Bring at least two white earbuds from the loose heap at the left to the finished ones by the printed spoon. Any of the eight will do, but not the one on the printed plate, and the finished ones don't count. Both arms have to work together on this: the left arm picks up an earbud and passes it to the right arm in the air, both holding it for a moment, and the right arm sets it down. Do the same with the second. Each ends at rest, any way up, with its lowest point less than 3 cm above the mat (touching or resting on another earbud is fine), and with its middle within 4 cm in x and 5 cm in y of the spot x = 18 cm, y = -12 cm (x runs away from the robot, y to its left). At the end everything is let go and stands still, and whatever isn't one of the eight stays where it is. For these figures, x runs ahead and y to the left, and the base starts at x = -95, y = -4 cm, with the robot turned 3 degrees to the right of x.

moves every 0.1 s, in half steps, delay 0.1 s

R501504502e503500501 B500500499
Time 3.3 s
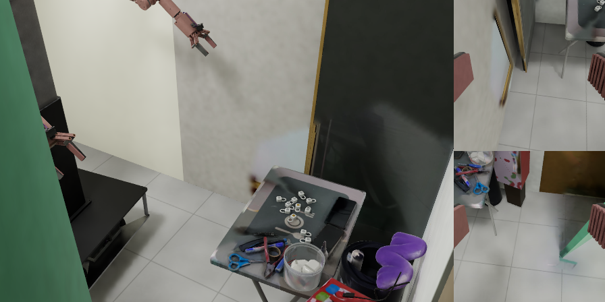C534 R402676483570565470463498407083e282623530 L485680699569568476464504407081e368623747 E500547

R508518510505498502500e513500505 L504492494
R513536521510496504500e525500509 L504492494
R520548533513494505500e534500514 L505492496
R526560548517490504500e542500519 L505492496
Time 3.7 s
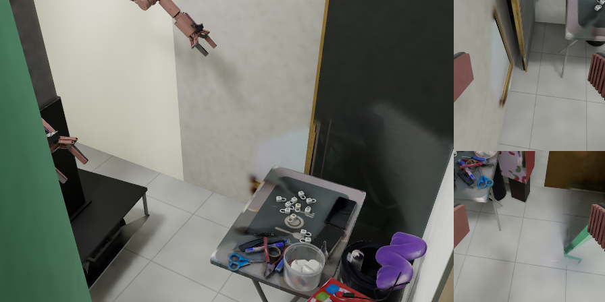C534 R403683486569569476466501406082e286624531 L485680699569568476464504407081e368623747 E500547

R532564563520488502500e549498525 L504492494
R536568578525488503500e556496527 L503494497
R541564596527488502500e561492527
R545558609526488500500e560490530
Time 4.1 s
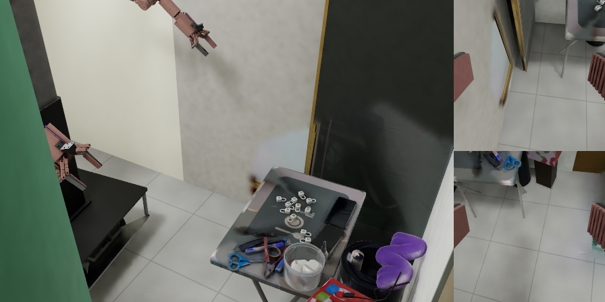C534 R409696499569572492474514404082e295623536 L485680699569568476464504407081e369623747 E500547

R545552622527486498500e560486532
R543542632526486496500e560484532
R542530634524488495500e556482531
R536522636524488495500e553480530
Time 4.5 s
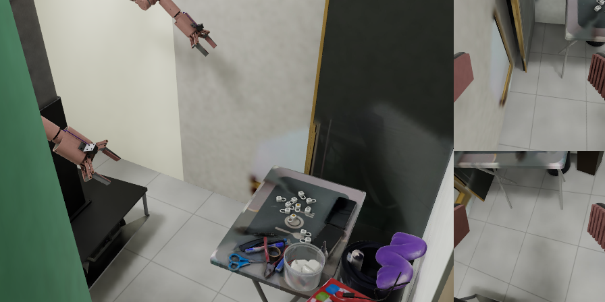C534 R417708524570571512484532407082e307621542 L486680698569568476464504407081e369623746 E500547

R531514630522488495500e550478527
R526506617518490497500e542480524
R519500600514492497500e532482519
R514496576510492498500e523486514
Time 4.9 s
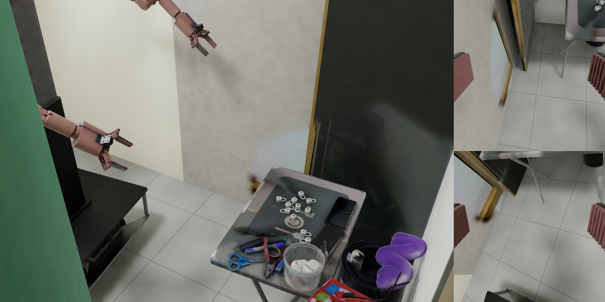C534 R423711549570566527492545411082e316617547 L486680698569568476464504407081e369623746 E500547

R508494546506494500500e516490508
R506494519e507496506
R503496507
R504496505
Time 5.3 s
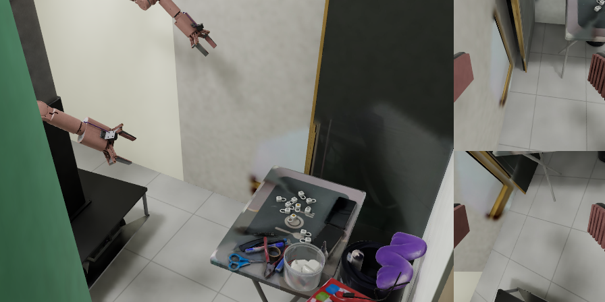C534 R424711556570565531494548412082e319616549 L486680698569568476464504407081e368623746 E500547

R504496505
R502494506
R502496504
hold
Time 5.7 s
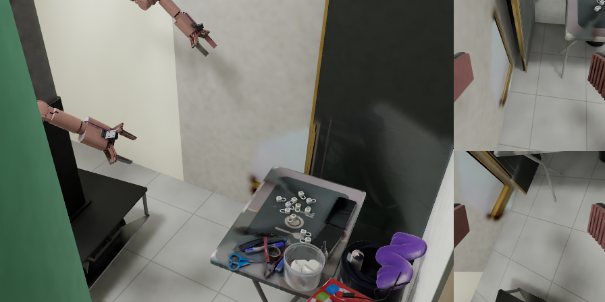C534 R424711557570565531495548412082e319615548 L486680698569568476464504407081e369623747 E500547

hold
R501498502507490491460 L496506491500506500465
R501498502515480483460 L492512481501510502465
R503494492518480482462 L490514480501512502474
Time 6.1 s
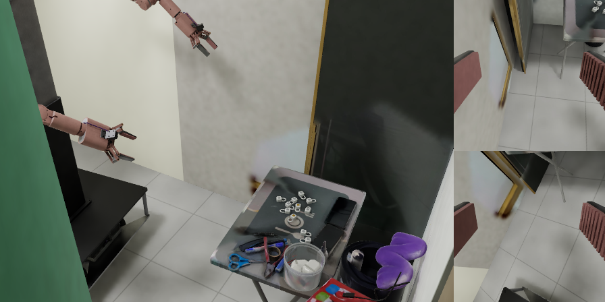C534 R424711560570560539503552414064e323615545 L486680697569568475462504408063e369623748 E500547

R500500494514480481482 L491518478498512501493
R506500493511488489500 L494514490500508500500
R505506496506492493500e517522467 L495512487
R501504497504492494500e513520473 L492516481501504502500
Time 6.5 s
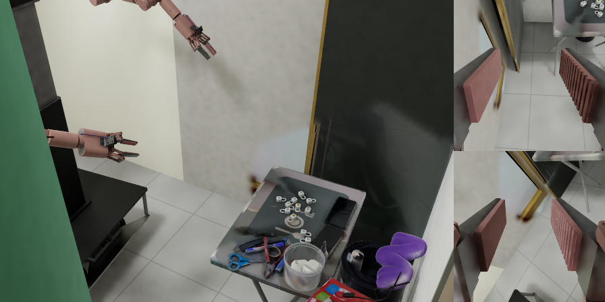C534 R424710559571548552519558421035e331617531 L484682694566569470456503410045e372631751 E500547

R501502497506492493500 L490518476
R500504500506492493500 L493516477500504500500
R500506500506492493500 L490518476500506500500
R500504500504492494500 L492516480
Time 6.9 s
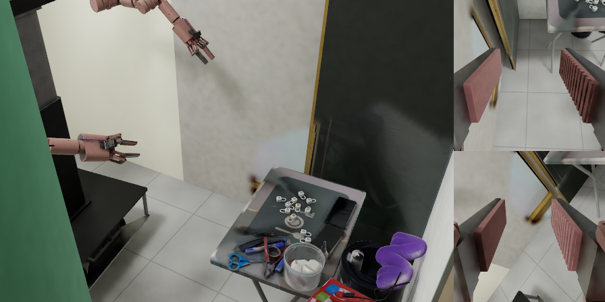C534 R424710559570542558527560425035e332622527 L482685689565570469453503412045e373638750 E500547

R499504498504492494500 L492516480498504501500
R500502500506492493500 L491516478
R502504499506492493500 L491518478500504500500
R502504499506492493500 L490518476500506500500
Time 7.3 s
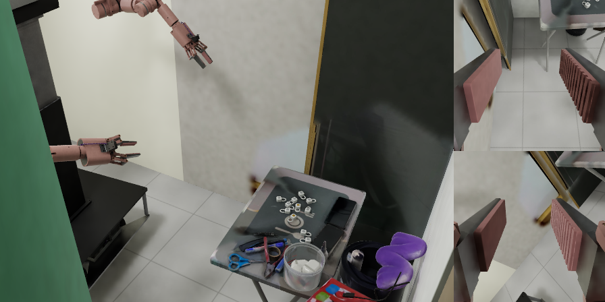C534 R424709559568536564534562429035e333628524 L480688685563570466451502413045e375645749 E500547

R499504498506492493500 L490518476
R499504498504492494500 L492516480500504500500
R500504500504492494500 L491516478
R500504500506492493500 L493518477500504500500
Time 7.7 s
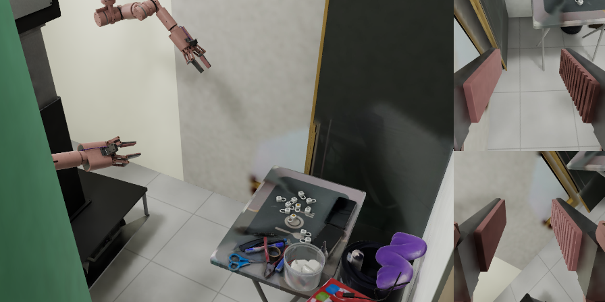C534 R424709559566530569541563434035e334634521 L478691681562570465448503414045e377654747 E500547

R500504500506492493500 L492518475500506500500
R500504500506492493500 L493516477
R500504500504492494500 L491516478500504500500
R502506499504492494500 L491516478498506501500
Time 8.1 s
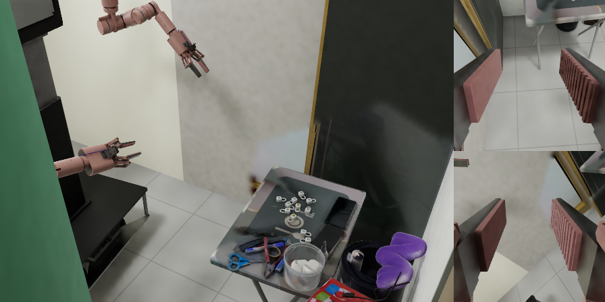C534 R424709559562524575548563440035e335641519 L476695676561570463446503416045e380662745 E500547

R502504499506490493500 L491516478
R499504498505490491500 L494516479500504500500
R501504497505492491500 L494516479500506500500
R502504499506492493500 L494514481
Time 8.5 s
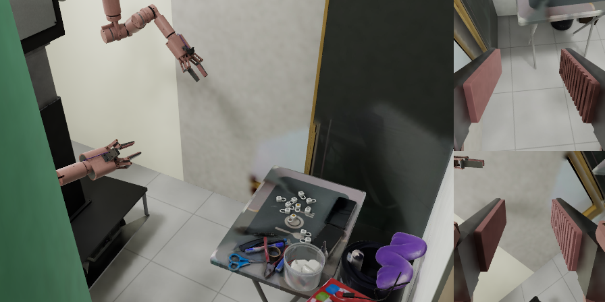C534 R424709560558517580556562446035e337650517 L474698671559571460443502418045e384672742 E500547

R500504500506492493500 L494512485500504500500
R500506500504494494500 L494510485
R502506499503496497500 L497508488
R500502500503494497500 L497508488500502500500
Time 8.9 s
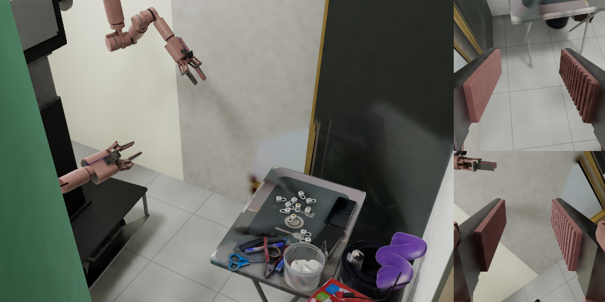C534 R424709560555512583561562450035e338655516 L473699668558571459441502419045e388679739 E500547

R500502500505494496500 L495508489498504501500e520530492
R500504500505494496500 L498508490
R500504500502494495500 L499508492500504500500
R502504499502494495500 L498508490
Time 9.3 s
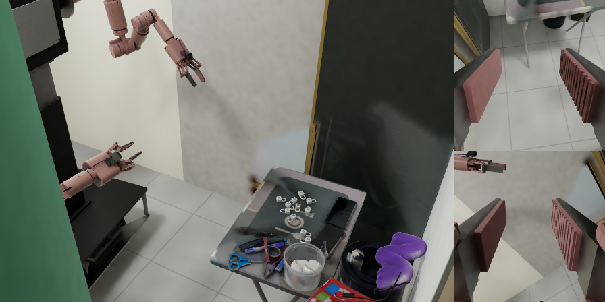C534 R424709560551508585565561455035e340660514 L472701666557571458439501421045e392685736 E500547

R500504500503496497500 L499506492
R500504500503496497500 L499506492
R500502500503496497500 L495506493500502500500
R500504500503496497500 L497506493
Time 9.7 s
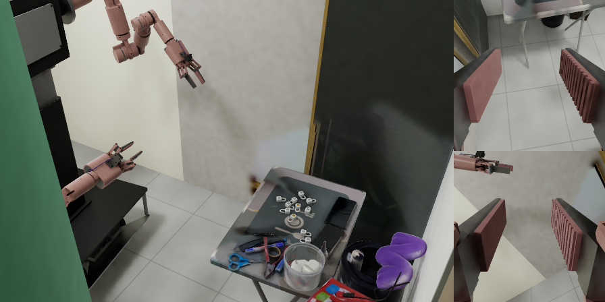C534 R424709560549505587568560458035e341664514 L472702665556571457438501421045e396689734 E500547

L498504494500502500500
R502506499 L500502496
R500502500501496497500 L499502498500502500500
R500500500505494496500 L498504496e522526480
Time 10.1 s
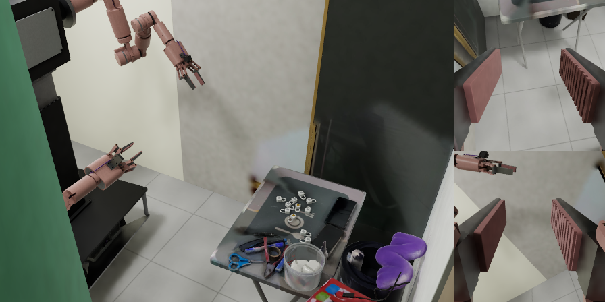C534 R424709560547503588570559460035e342667513 L471702664555571456437501422045e398692732 E500547

R500502500505494496500 L500504494498504501500
R500500500503494497500 L500504494
R500498500502494495500 L500504496
R500498500504494494500 L500504496500502500500
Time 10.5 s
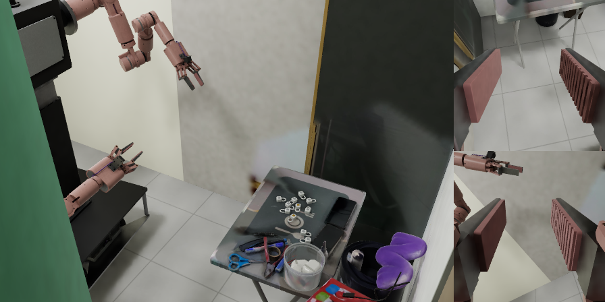C534 R424709560543499590574558465035e343673512 L470703663554571455436500424045e404697729 E500547

R500500500505494496500 L500504496
R500500500503494497500 L500502496499502498500
R500500500502494495500 L500502494500504500500
R498498501502494495500 L500504494
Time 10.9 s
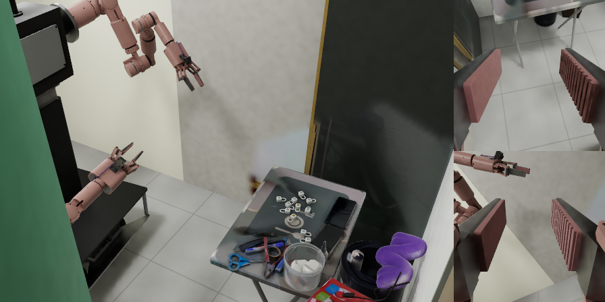C534 R424709560540496591576557469035e345677511 L470703662553571454434501425045e408700725 E500547

R499500498 L501502497e503514481
Le498510486
hold
hold
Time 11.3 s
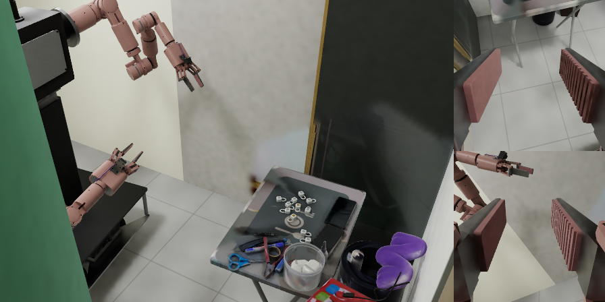C534 R424710559539495592577556471035e345680511 L470704662552571454433500425045e411702722 E500547

hold
hold
hold
R499512503498500501500e499506503
R500548506487500505500e497514510
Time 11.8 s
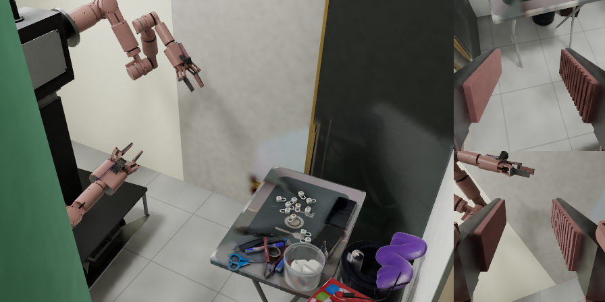C534 R424709559538495592578556471035e345680511 L470704662552571454433500425045e411702722 E500547

R499592509473500509500e494522517
R494628511461498510500e491532525
R489652509449496508500e485540532
R488662507441494504500e479546539
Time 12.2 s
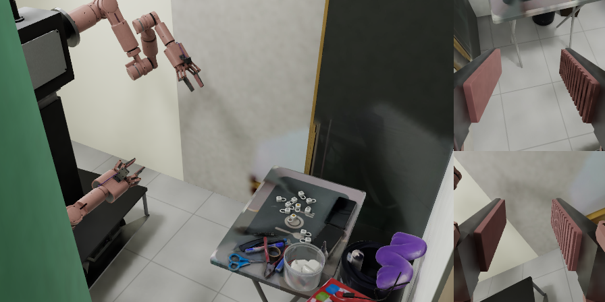C534 R423731560538519591574552458035e344685515 L470704662552571454433500425045e411702722 E500547

R487662510437488500500e477546540
R490644513438484491500e474544543
R499616524439482484500e463552547
R506588545444478475500e458554550
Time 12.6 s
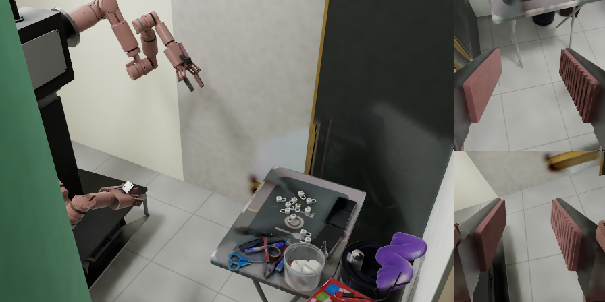C534 R422763562532557575580526446035e339694524 L470704662552571454433500425045e411702722 E500547

R511554569452474468500e459548547
R513522594461472464500e458542545
R511494617472472462500e459536543
R505472628480474461500e461530537
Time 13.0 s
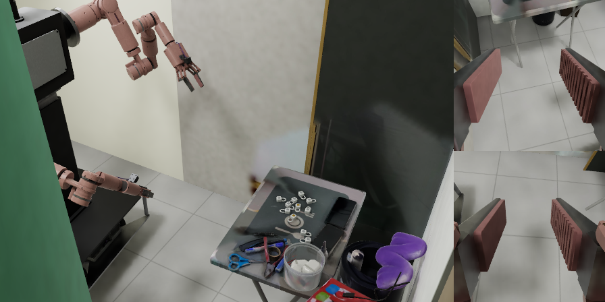C534 R425772578536572559590488459035e331703533 L470704662552571454433500425045e411702722 E500547

R498458626487476464500e463526530
R490454614494480470500e471518525
R489460589499486477500e477514518
R490476554499492487500e487508510
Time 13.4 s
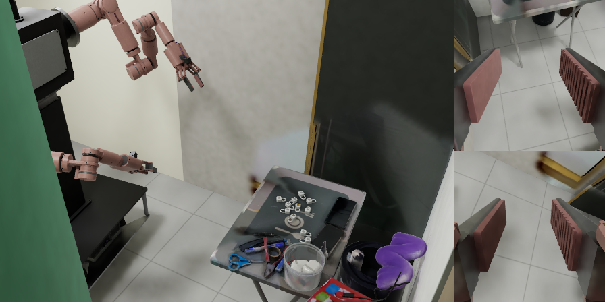C534 R425763602544567560589463475035e324708539 L470704662552571454433500425045e411702722 E500547

R495492519e495504504
R500500504
hold
hold
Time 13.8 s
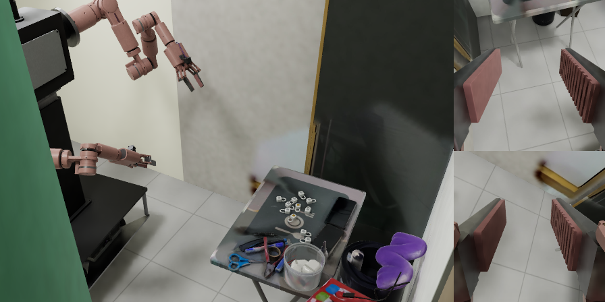C534 R424761607545565561589459478035e323708540 L470704662552571454433500425045e411702722 E500547

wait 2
B505500500
B510500500
B515500500
B518500500
B519500500
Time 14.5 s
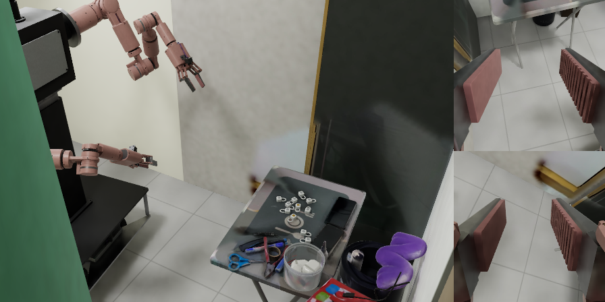C534 R426761606545565561589459478035e325708540 L472704661552571454433500425045e413702722 E500547

B519499500
B519499500
B519499500
B519499500
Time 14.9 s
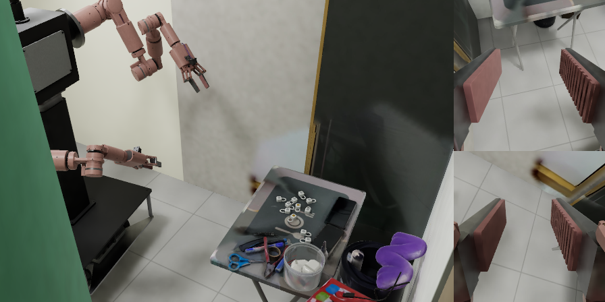C534 R430761605545565561589459478035e329708538 L476704659552571454433500425045e417702720 E500547

B519499500
B519499500
B519499500
B519499500
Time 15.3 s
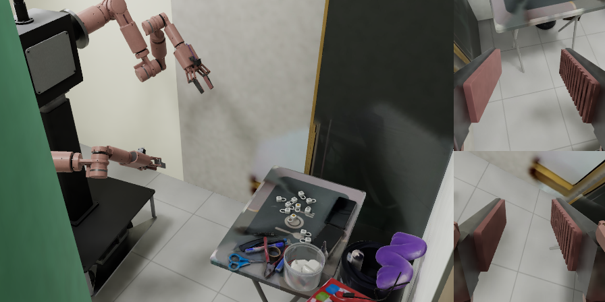C534 R435761603545565561589459478035e334708536 L481704657552571454433500425045e422702718 E500547

B519499500
B519499500
B519499500
B519499500
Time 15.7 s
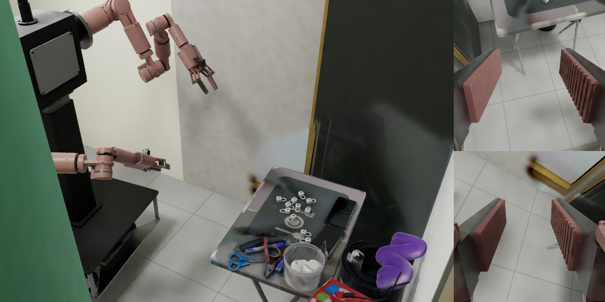C534 R439761601545565561589459478035e338708534 L485704655552571454433500425045e426702716 E500547

B519499500
B519499500
B519499500
B519499500
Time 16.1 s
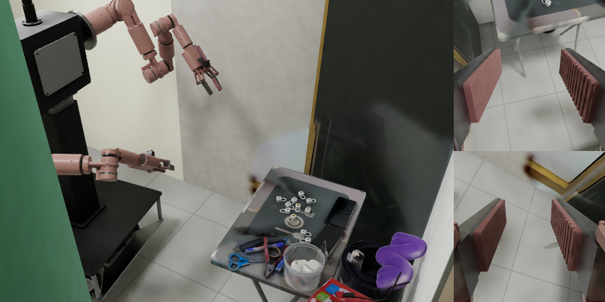C534 R443761599545565561589459478035e343708532 L490704654552571454433500425045e431702714 E500547

B519499500
B519499500
B519499500
B519499500
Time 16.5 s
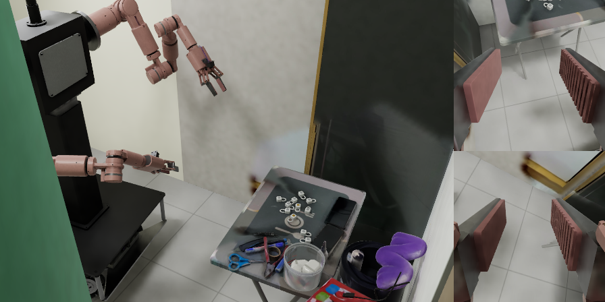C534 R448761597545565561589459478035e347708530 L494704652552571454433500425045e435702712 E500547

B519499500
B519499500
B519499500
B519499500
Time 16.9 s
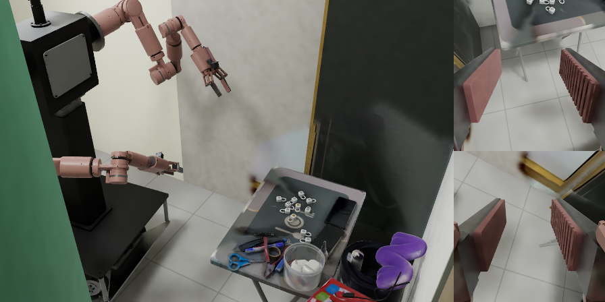C534 R452761595545565561589459478035e352708529 L499704650552571454433500425045e440702711 E500547

B519499500
B519499500
B519499500
B519499500
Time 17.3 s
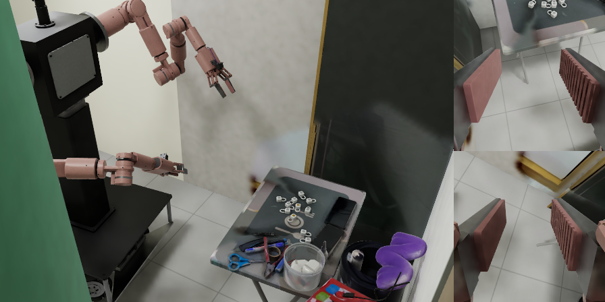C534 R457761594545565561589459478035e356708527 L503704648552571454433500425045e444702709 E500547

B519499500
B519499500
B519499500
B519499500
